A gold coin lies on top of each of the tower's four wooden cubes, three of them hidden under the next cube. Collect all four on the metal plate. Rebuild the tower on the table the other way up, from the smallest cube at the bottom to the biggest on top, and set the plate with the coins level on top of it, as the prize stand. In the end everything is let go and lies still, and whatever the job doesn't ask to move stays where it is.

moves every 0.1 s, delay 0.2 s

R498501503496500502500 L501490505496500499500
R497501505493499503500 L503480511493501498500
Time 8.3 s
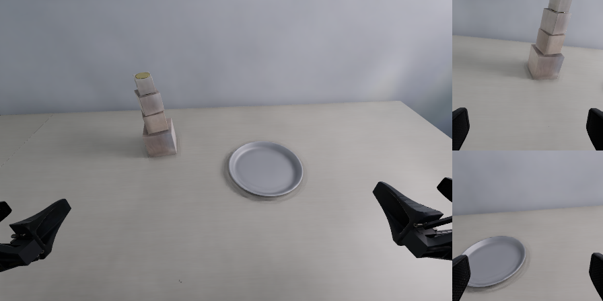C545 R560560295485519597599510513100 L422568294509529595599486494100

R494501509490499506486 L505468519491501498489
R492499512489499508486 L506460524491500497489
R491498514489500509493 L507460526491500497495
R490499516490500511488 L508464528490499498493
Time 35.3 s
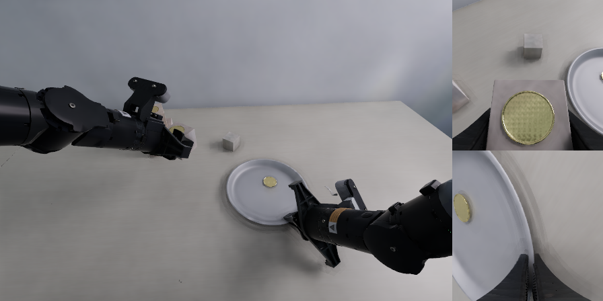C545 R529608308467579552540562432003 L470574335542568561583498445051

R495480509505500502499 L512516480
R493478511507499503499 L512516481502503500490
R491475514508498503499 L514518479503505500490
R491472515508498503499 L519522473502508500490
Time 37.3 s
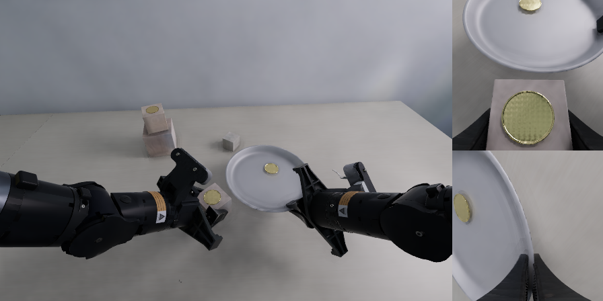C545 R528596309466577554539564434003 L489592308556567548565500424051

L502504497
L502504497
L501504497
L501503498
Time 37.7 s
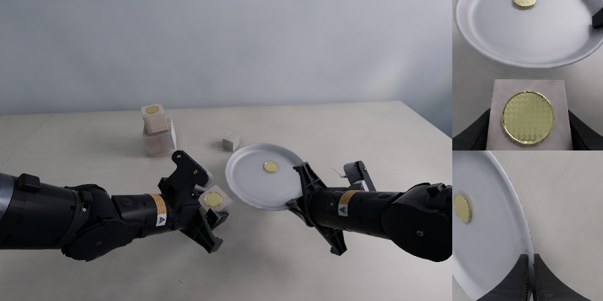C545 R528596309466576555539565434003 L489593307557567548565500424051

L500502498
hold
hold
hold
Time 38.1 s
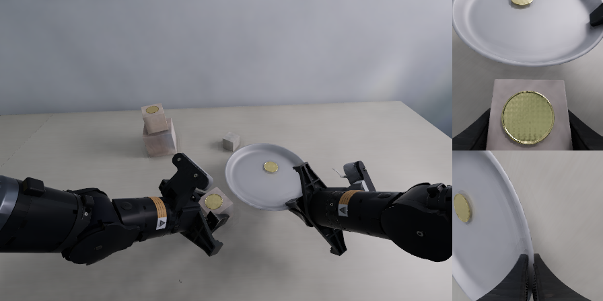C545 R528596309465576555539565434003 L490593306558566548564500423051

hold
L504501502497501504490
L507501505495501508490
L511502508490500513490
L512501509487500517490
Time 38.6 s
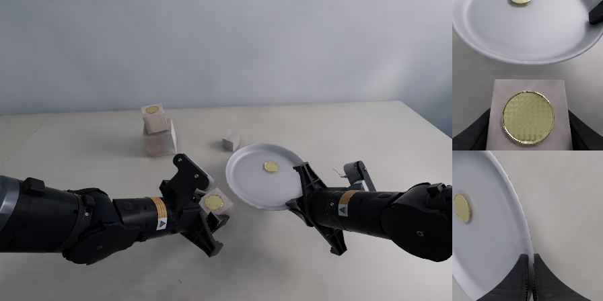C545 R528596309465576555539565434003 L490594306557568547563500423051

L508500506485500519490
L502498501484501520490
L498497498483500520490
L496495496482499520490
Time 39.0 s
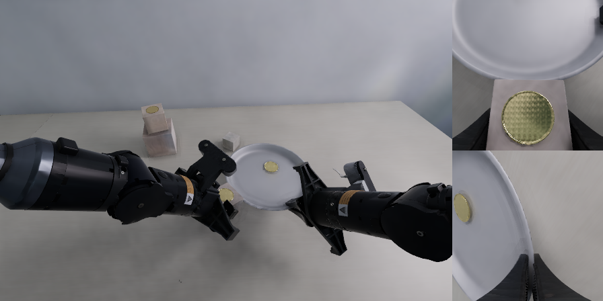C545 R528596309465576555539565434003 L494594310544582537563502422051

L496494496482499520490
L495493496483499520490
L483490504488496514490
L471487512492492508490
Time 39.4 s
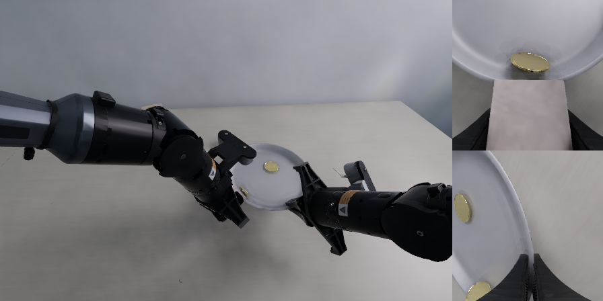C545 R528596309466576555538565434003 L494592309525594522562502421051

L467486516496491504490
L470487526500490501490
L475487534504490497490
L478489540506489496490
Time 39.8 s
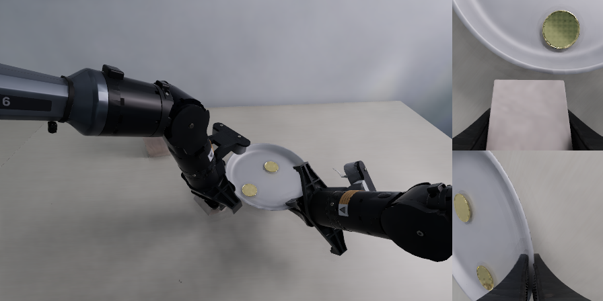C545 R528596309466576555538565434003 L487591313514598515567501426051

L485489531506492496490
L493489533507494494490
L497489539509494493490
L500489547511493491490
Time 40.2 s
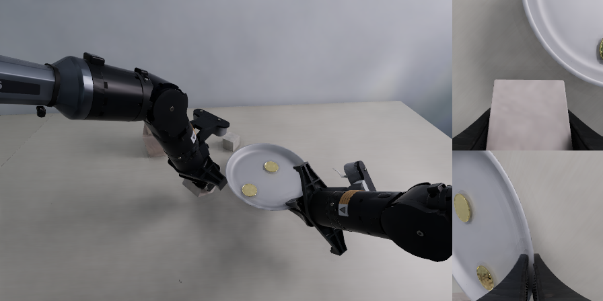C545 R528596309466576555538565434003 L481589323516597521575502434051

L499492537509495493490
L503492536509496493490
L507492539510496492490
L510490546512495491490
